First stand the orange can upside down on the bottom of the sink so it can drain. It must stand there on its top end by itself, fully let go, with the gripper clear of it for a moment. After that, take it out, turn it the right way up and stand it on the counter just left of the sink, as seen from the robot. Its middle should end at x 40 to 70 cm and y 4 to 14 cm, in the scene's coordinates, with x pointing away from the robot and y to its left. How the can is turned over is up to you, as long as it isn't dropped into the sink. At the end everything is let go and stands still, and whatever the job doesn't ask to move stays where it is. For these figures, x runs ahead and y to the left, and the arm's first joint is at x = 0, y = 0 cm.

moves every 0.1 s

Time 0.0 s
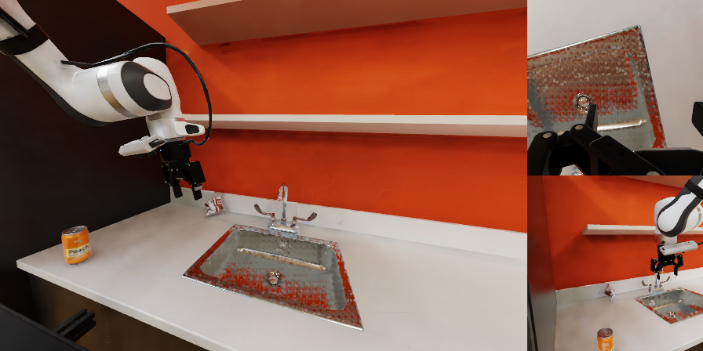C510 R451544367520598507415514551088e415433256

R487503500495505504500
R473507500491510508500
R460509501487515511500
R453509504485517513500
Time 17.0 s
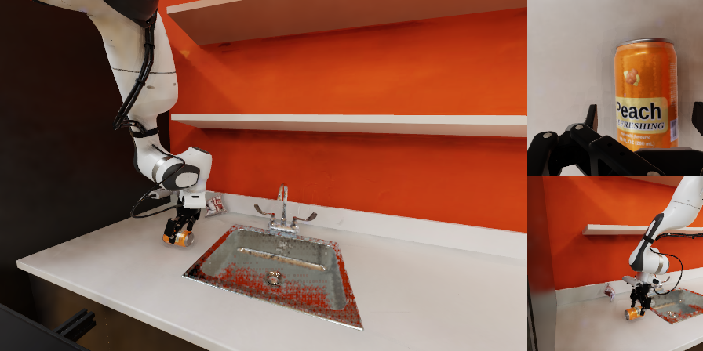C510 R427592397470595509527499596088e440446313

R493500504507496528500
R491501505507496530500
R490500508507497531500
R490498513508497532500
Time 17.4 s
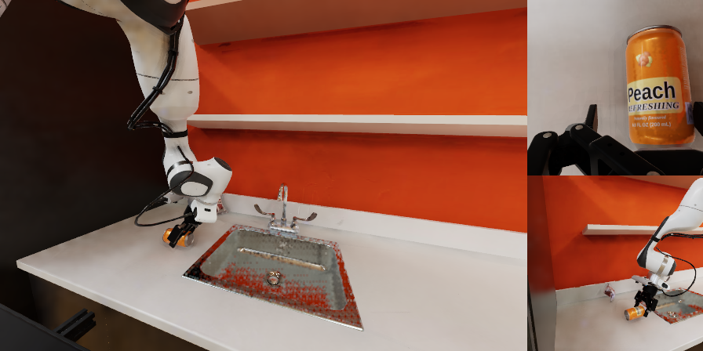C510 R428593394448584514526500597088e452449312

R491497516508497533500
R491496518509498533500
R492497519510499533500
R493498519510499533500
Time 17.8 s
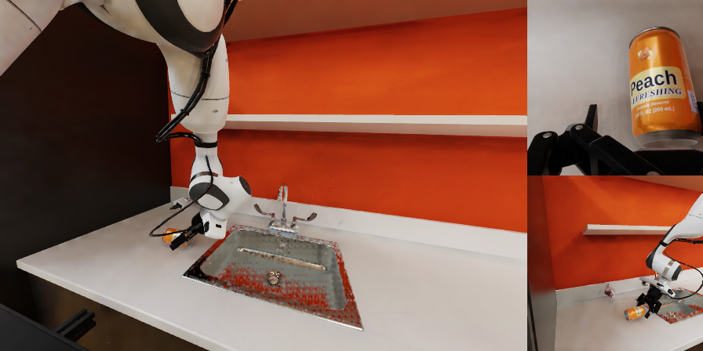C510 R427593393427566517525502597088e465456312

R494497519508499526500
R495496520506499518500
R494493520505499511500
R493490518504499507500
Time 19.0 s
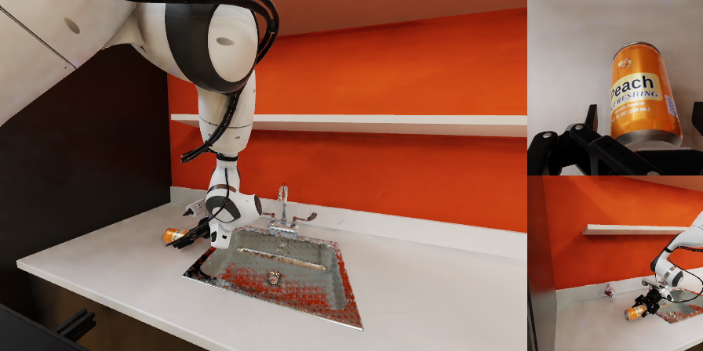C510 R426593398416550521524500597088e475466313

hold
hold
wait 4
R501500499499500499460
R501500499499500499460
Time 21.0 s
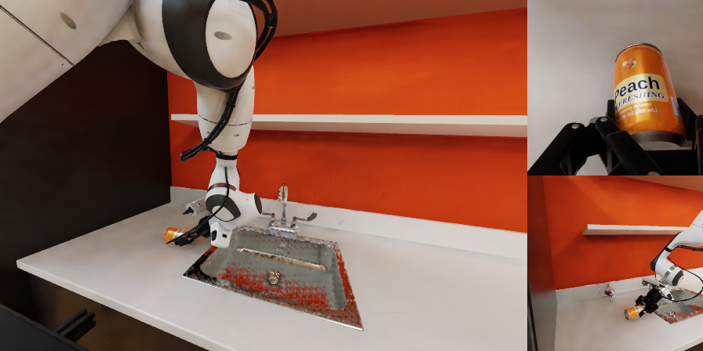C510 R426592398416551521524500597057e474465312

R525449492496500481490
R533447487494500475490
R538457482493500472490
R541469478492500471490
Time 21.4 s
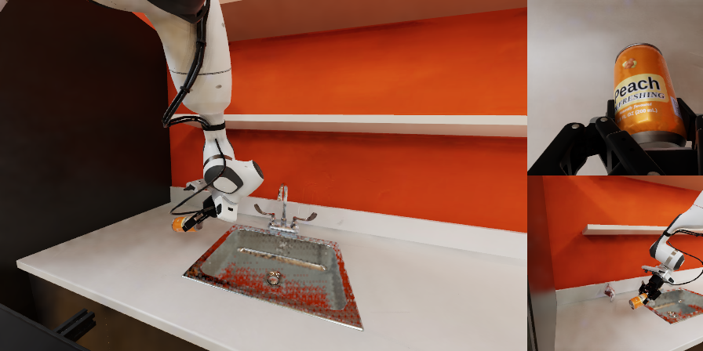C510 R437577397430569518525500597057e460449305

R531484482494500479490
R534493483494500479490
R539499484494501478490
R547502485494501475490
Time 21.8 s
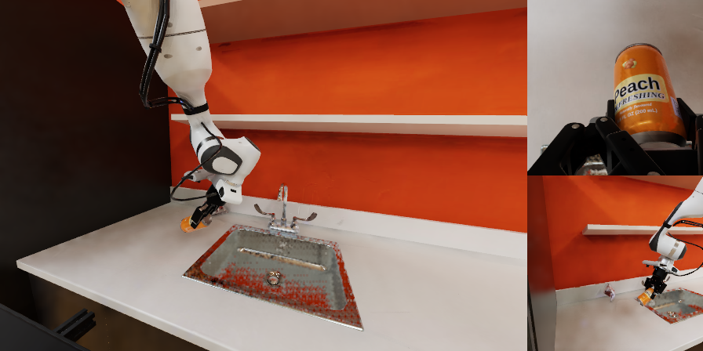C510 R447573392448584513526501597057e449441300

R550502485494501473490
R535501490496500480490
R535502490496500480490
R538503489495500479490
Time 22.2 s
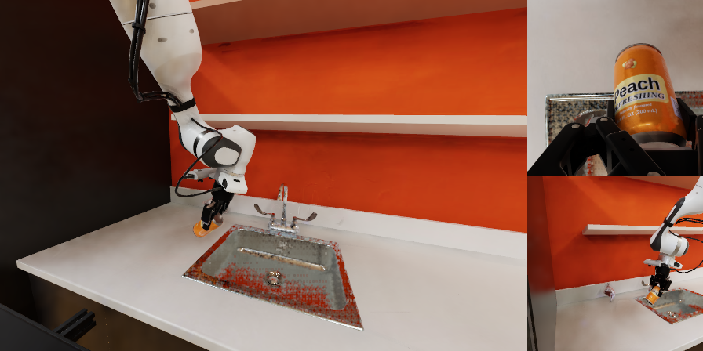C510 R459573389468594509527500596057e444439297

R532505491496500483490
R534506491496500482490
R538508490495500480490
R531508493496499483490
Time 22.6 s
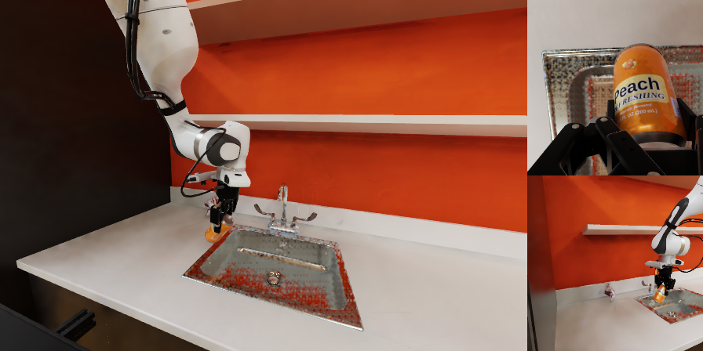C510 R470574385487599503529501596057e442438297

R533511492496499482490
R537513492495499480490
R530512494496499484490
R531517494496499483490
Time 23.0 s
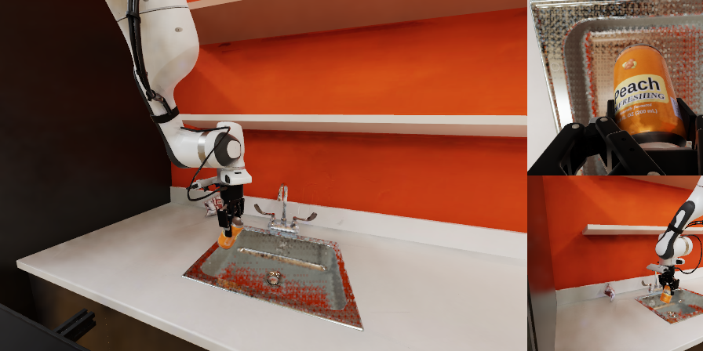C510 R481575382507600497530500595057e442438297

R534522495495499482490
R529523497496498485490
R529532498496498486490
R530538499495498485490
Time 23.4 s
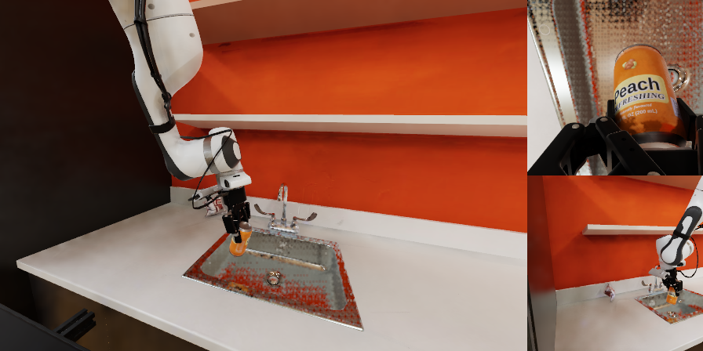C510 R490578378525597492531499595057e443439300

R530540500495498485490
R527547503495498487490
R525552505495497488490
R525557506495497489490
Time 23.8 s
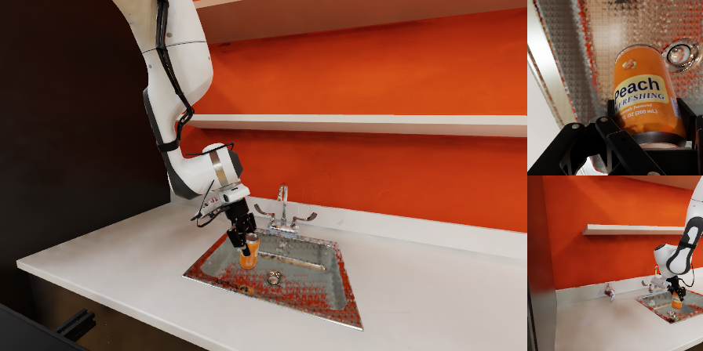C510 R497586375538592488532499595057e446443305

R519549507496497492490
R514549508497497495490
R510545509497497497490
R508543509497496498490
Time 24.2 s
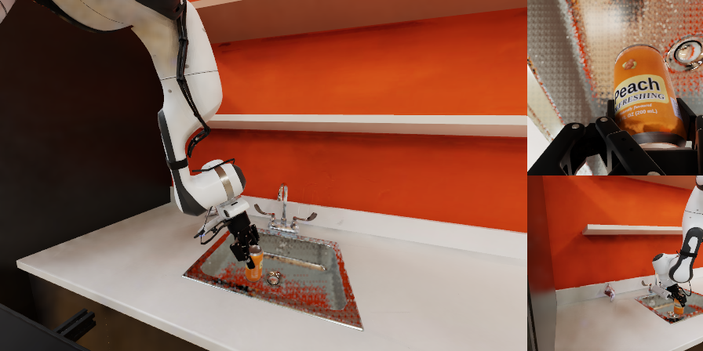C510 R501597375545588486533498594057e450449314

R506541508498496498490
R505538507498496499490
R504535507498496500490
R503532507498496500490
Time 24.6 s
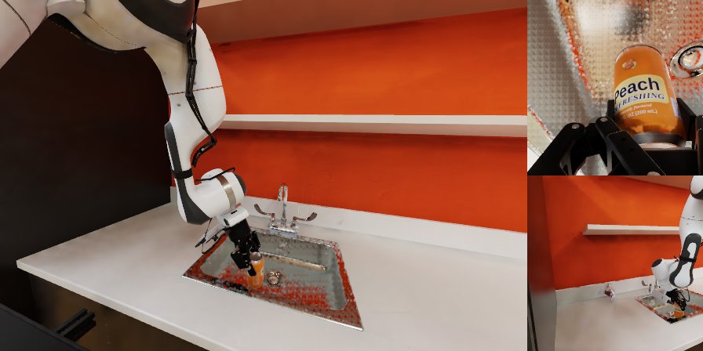C510 R502603375548587485534498594057e451453319

R503529507498496500490
R502527506499496501490
R501526506499496501490
R501525505499495502490
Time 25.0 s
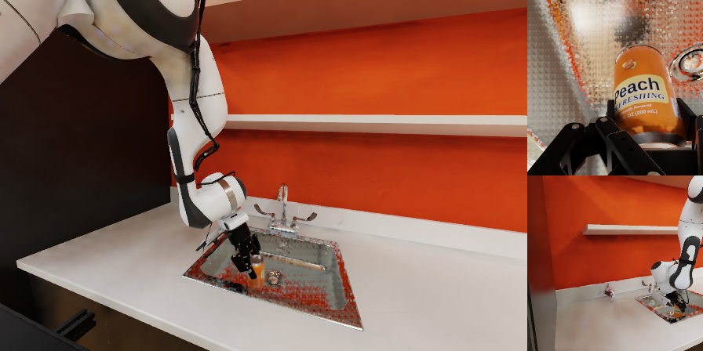C510 R503606375549586485534498594057e452455321

R500524505498495502490
R500524505498495502490
R500523505498496502490
R500522504498496502490
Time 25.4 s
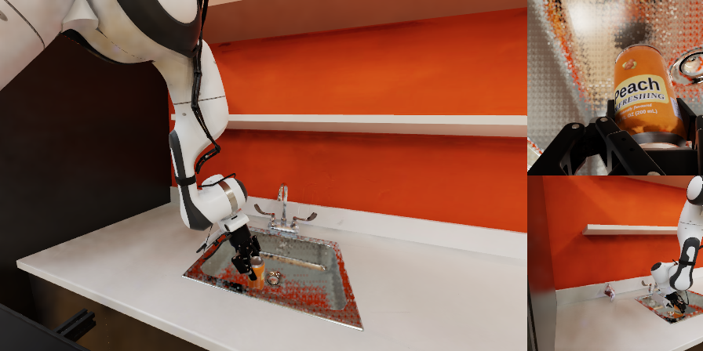C510 R503607375548586484534498594057e452456322

R500520504499496502490
R500519504499496502490
R499519504499495502490
R499517503498496501490
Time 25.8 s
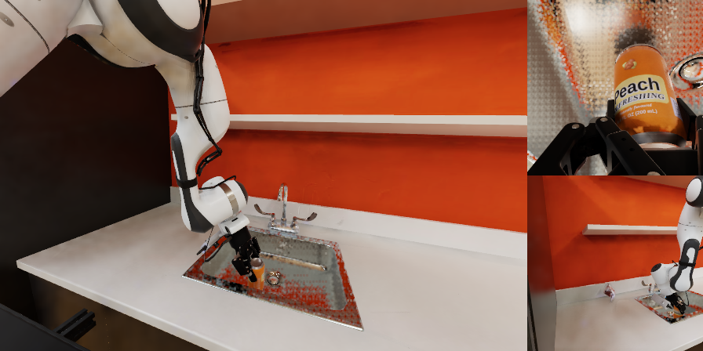C510 R503609376548586485532499595057e453458323

R500513502499497501490
R500507502
R501501502
hold
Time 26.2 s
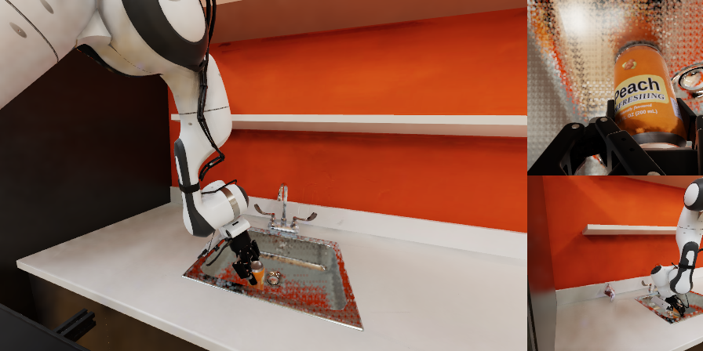C510 R503612377548586486530499595057e454460325

hold
R499499498
R499499498
R499499498
R499499498
R499499498
R499499498
R499499498
R499499498499500500531
R499499498499500500530
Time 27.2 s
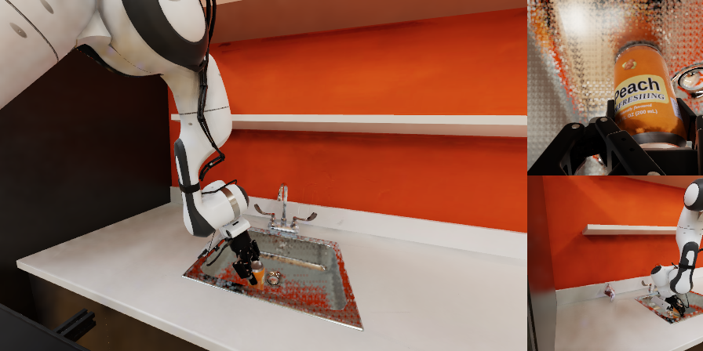C510 R503612377548587486530499596061e454460325

R499499498500500500530
R499499498500501500523
R499499498500501500514
R499499498500501500505
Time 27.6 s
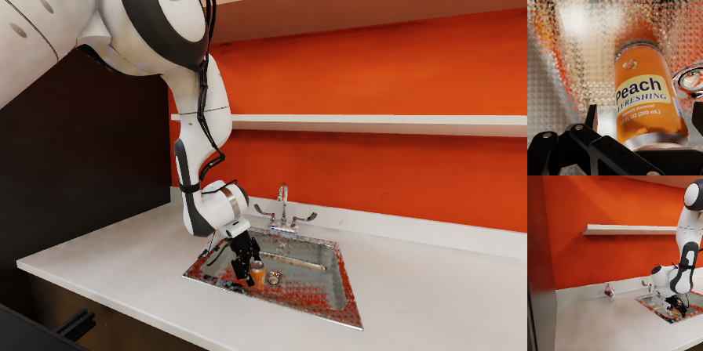C510 R503612377548587486529499596088e454460325

R499499498
R499499498
R499499499
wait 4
R488479503
R476458507
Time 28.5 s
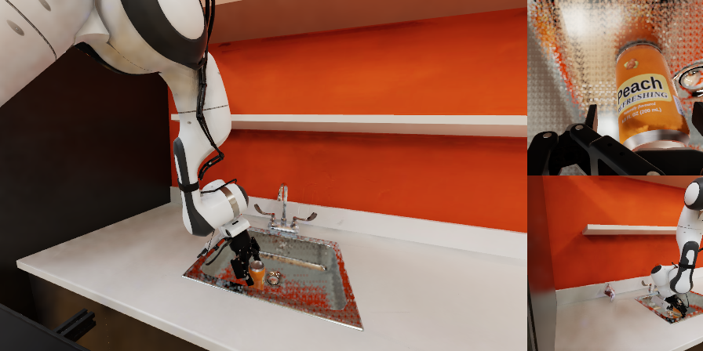C510 R502611377547587486531499595088e452458323

R466438510
R460424510
R470441504498498499500
R482463498497498499500
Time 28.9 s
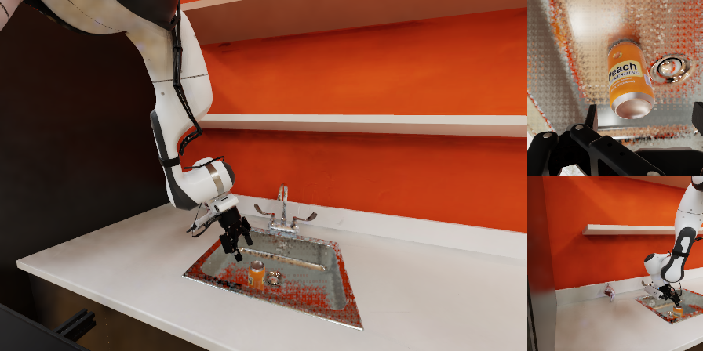C510 R492593382548587487531497595088e445449316

R493485493497498500500
R499498493497499500500
R501502496497499500500
R502501498
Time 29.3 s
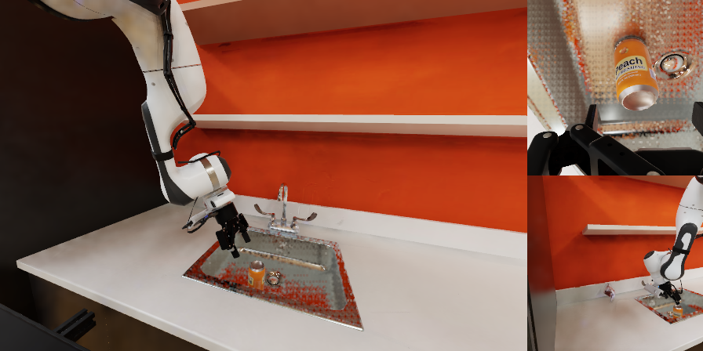C510 R491591380548587486531498595088e444446313

R502501500
R502501502
R501501503
R500501503
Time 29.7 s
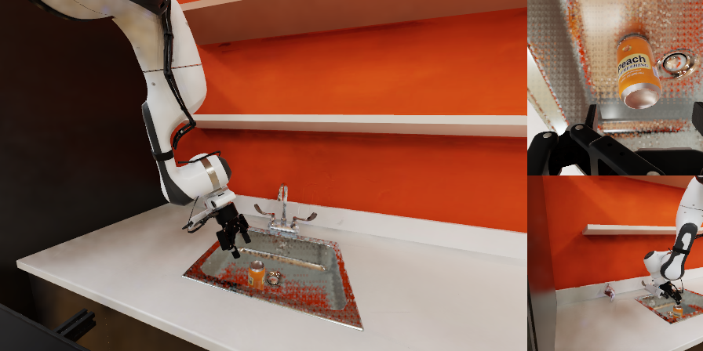C510 R491591379548586485530500595088e444446313

R500501504
R501501504
R501501503
R501501502
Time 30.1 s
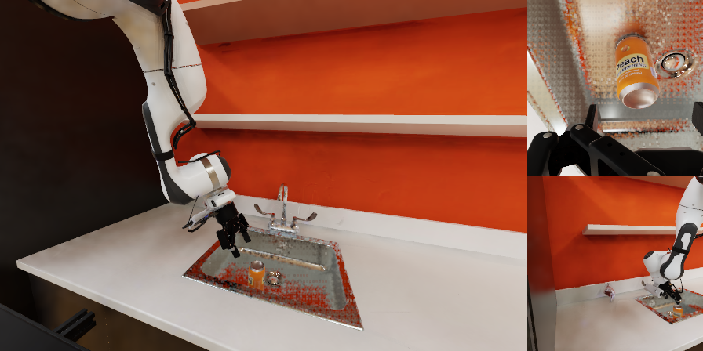C510 R491590380548586485530499595088e444446313

R501502501
hold
hold
hold
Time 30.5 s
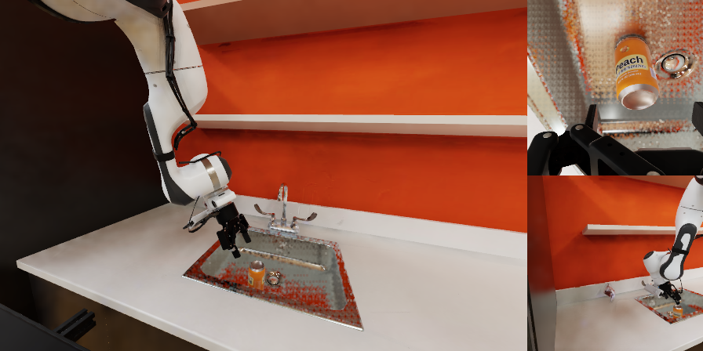C510 R491591380548586485530500595088e444447314

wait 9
R507512498
R515525496
R521536494
R522537497
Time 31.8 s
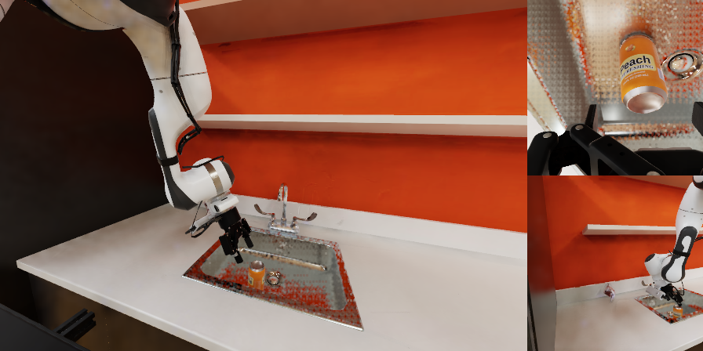C510 R494595378548586483530502595088e446449316

R520538499
R517534502
R515530503503499500500
R513525504503499500500
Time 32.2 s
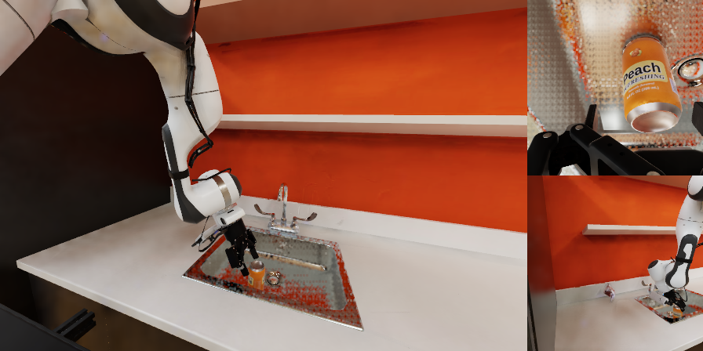C510 R499604376548586482530503595088e450454321

R511521504503499500500
R509518504504500500500
R508516504504500500500
R507514504504500500500
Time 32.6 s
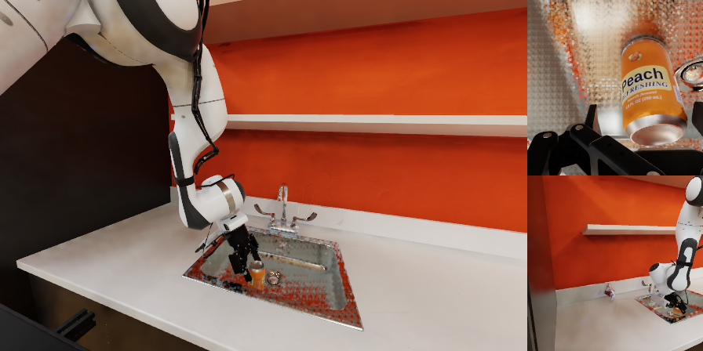C510 R501608376548586482531502595088e452457323

R507514503503499500500
R507514503503499500500
R506512503503499501500
R504510503504499501500
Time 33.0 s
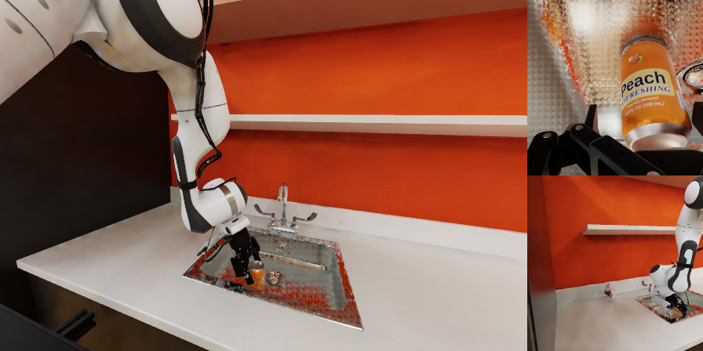C510 R503611376548586482531503595088e453459324

R503507504504499501500
R502505504503499500500
R501504503503499500500
R501504503503499500500
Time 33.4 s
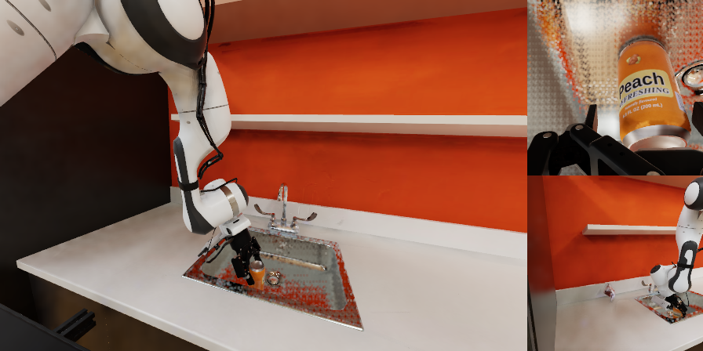C510 R503611376548586483530502595088e453460324

R501504502
R500503501
hold
hold
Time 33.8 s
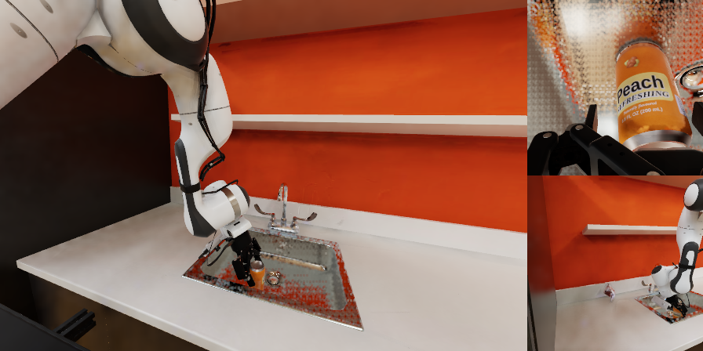C510 R503612376547587485530500595088e454460325

hold
hold
hold
hold
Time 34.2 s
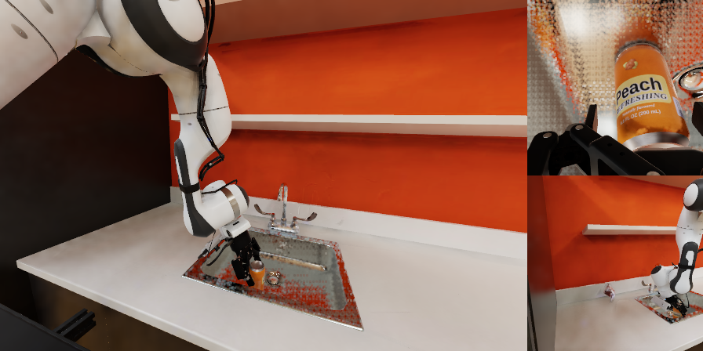C510 R503612377548587485530500595088e453460325

hold
hold
R501499499500500500460
R500499499500500500460
R500499500500500500460
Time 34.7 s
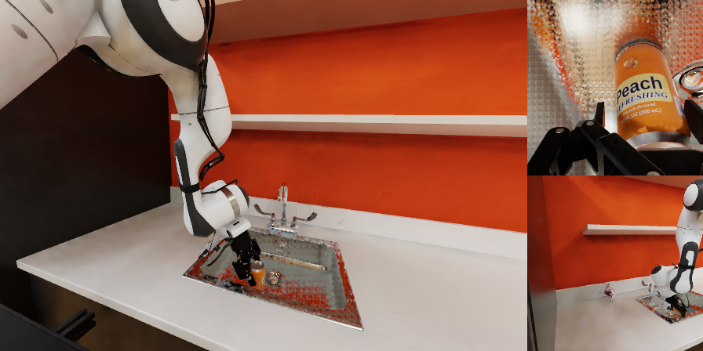C510 R503612377548587485530500595070e453460325

R500499500500500500460
R500499500500500500460
R500500499500500500460
R500500499500500500460
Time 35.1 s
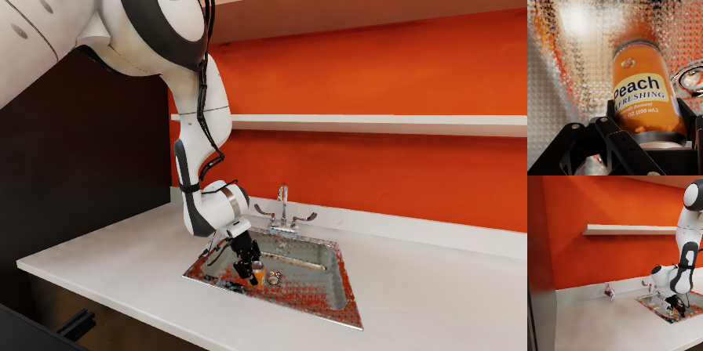C510 R503612377548587485530500595057e453460324

R500500499500500500460
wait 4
R497476500501500503490
R494453501501500505490
R485432503503500511490
R476418503505499516490
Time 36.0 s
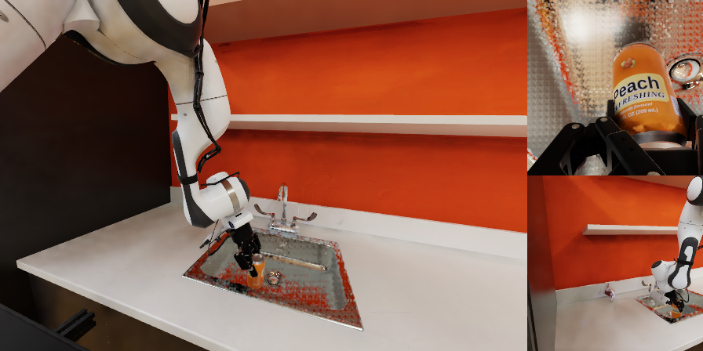C510 R502604379543589487531499595057e452455320

R478433498504498513490
R470440496504497516490
R460448496505497520490
R452457501506497524490
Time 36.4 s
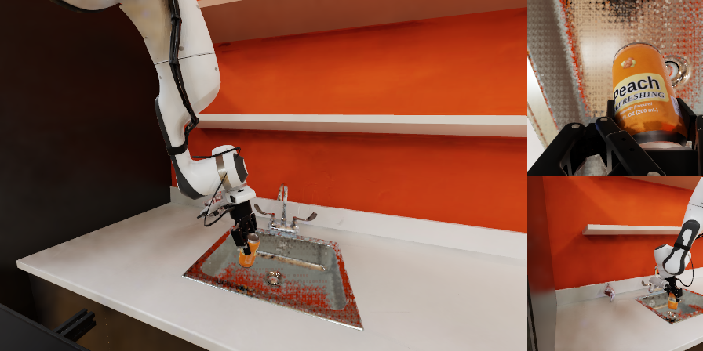C510 R494587381527596492531499595057e448445308

R451460504507497525490
R461470502506497519490
R461475502505497519490
R457479503505497521490
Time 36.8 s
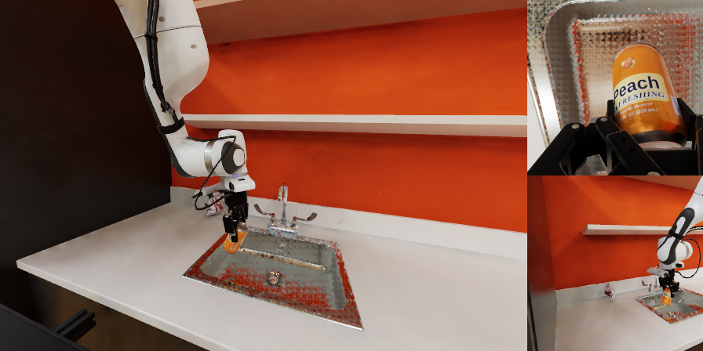C510 R483580384506600500529499596057e445440301

R464483502504498518490
R461484503504497519490
R456484504505497521490
R462486502504498518490
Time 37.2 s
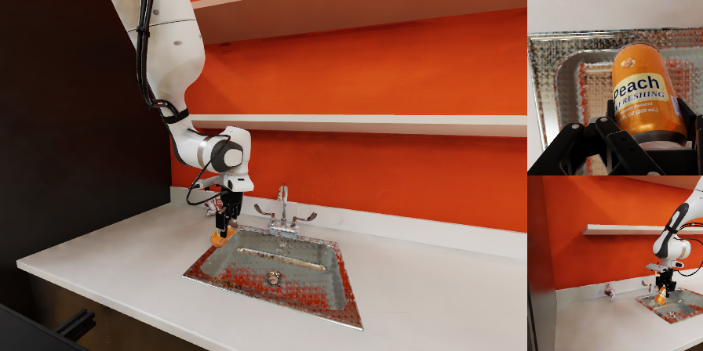C510 R474578386490599505529499596057e444439299

R459486504504497520490
R455487506505497522490
R462487505504497519490
R459488509505497521490
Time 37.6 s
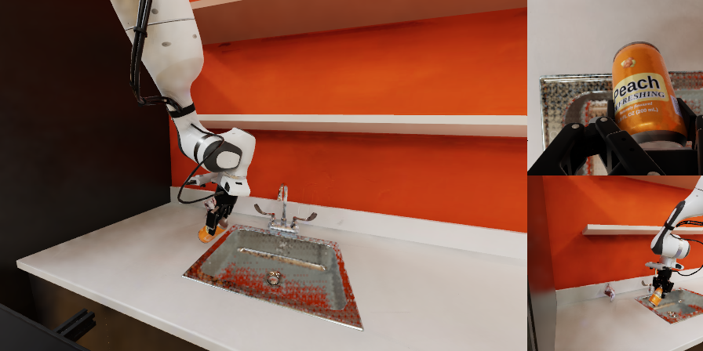C510 R462576388471595509528499596057e445439299

R455489512506498523490
R462490512505498520490
R459492515506498522490
R455494518507497525490
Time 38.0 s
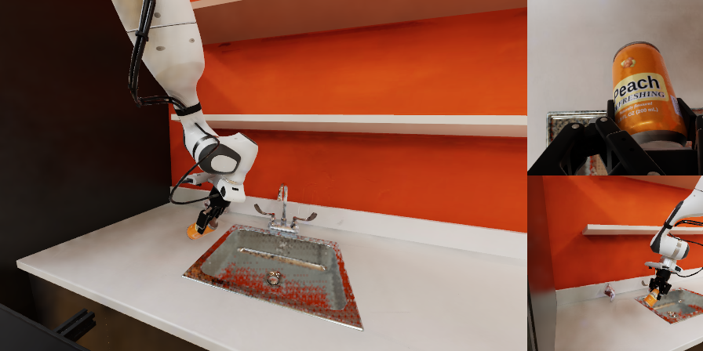C510 R452576389455588512527500596057e446440300

R463493517506498522490
R461496520507498524490
R457497522508498526490
R464495520507498522490
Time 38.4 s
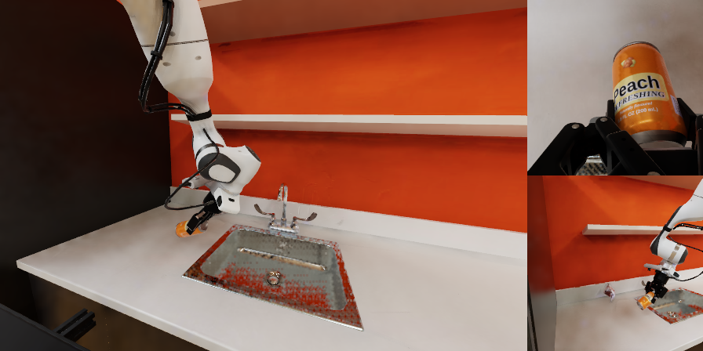C510 R442578391439578515525501597057e451443303

R462501521507499523490
R461505522508499525490
R465503521507499523490
R472509520507499521490
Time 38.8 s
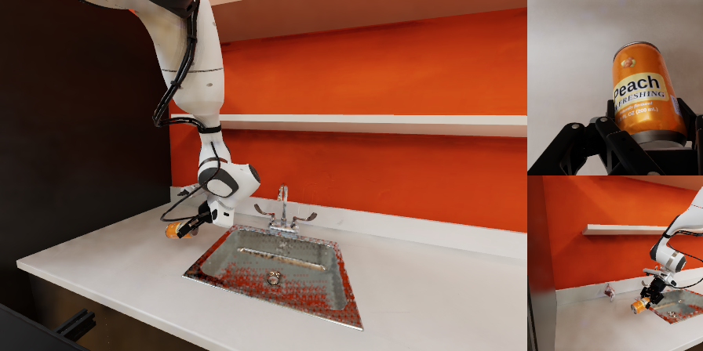C510 R432583393427566517524502597057e458449307

R479510519506500517490
R483510519506500515490
R484507518506501514490
R487504518505501512490
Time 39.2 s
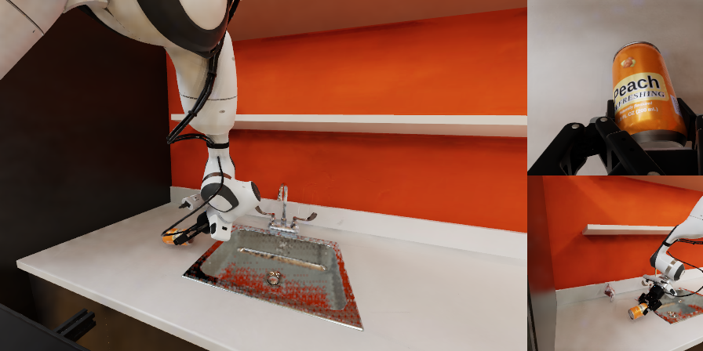C510 R429590394421559517523502597057e465456312

R489501517505501511490
R490498516505501510490
R492494515504501509490
R493494514504501507490
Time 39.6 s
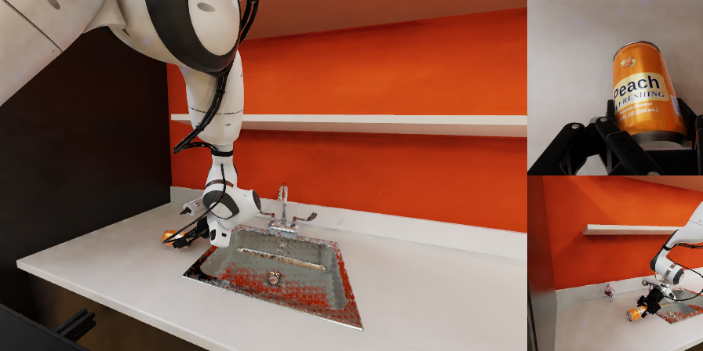C510 R427593395418555518523502597057e468461314

R494496513503501506490
R494497512503501506490
R495498511503501505490
R495498511503501505490
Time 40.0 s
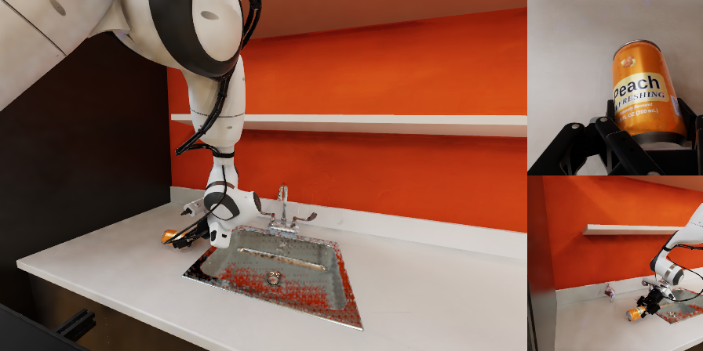C510 R427593395418554518523502597057e469462314

R495499510503501505490
R495499510503501504490
R495499509503501504490
R495499509503501504490
R495499509502501504490
R495499509502501504490
R495499509502501504490
R496499509502501504490
R496499507502501503490
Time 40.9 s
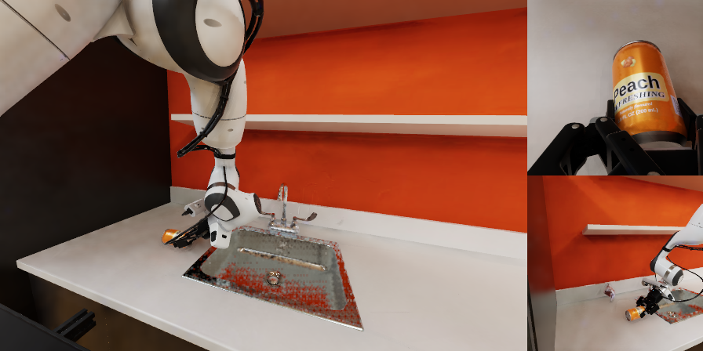C510 R426593397417552519523501597057e470463315

R497500505502501502490
R498500504
R499500502
hold
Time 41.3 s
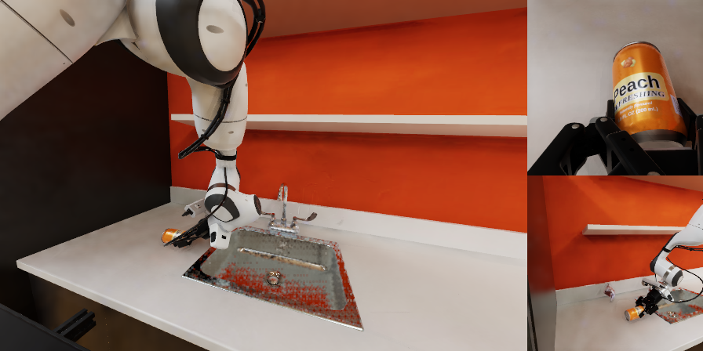C510 R426593398416550520523500597057e471464315

hold
hold
hold
hold
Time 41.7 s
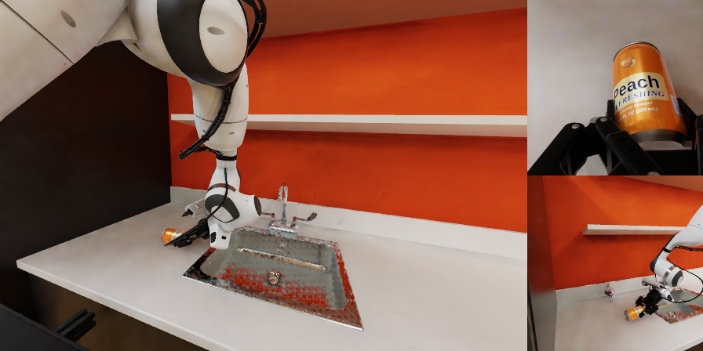C510 R426593398416550521524500597057e471464315

R500500500499500500530
R500500500499500500530
R500500500499500500530
R501499501500500500523
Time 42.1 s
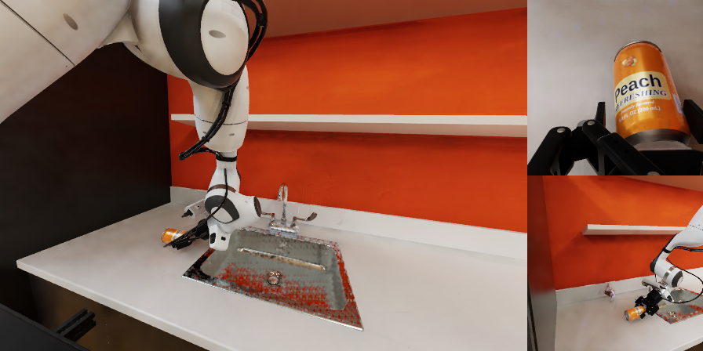C510 R425593398415549521524500597078e471464315

R502498501500500499514
R502497501500500499505
R501497500
R501497499
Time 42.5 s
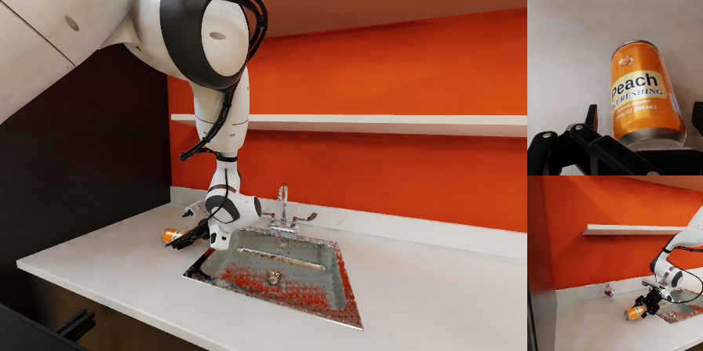C510 R426593398416550521524500597088e471464315

R500498498
R500498498
R500498498
R500498498
R500498498
R499497498497500492500
R497496498495500484500
R495496497493499477500
